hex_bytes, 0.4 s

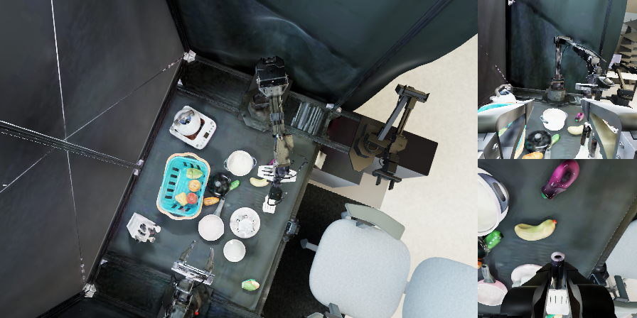R 145 1339 72, -5 96 -26, 99 1 -17, 11. L -134 1173 -179, 34 -6 94, 93 -11 -35, 61. Camera 1478, 0 99 12, 100 0 0

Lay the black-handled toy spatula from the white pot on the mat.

4A998FA988156BF897FFF800800800800800800000
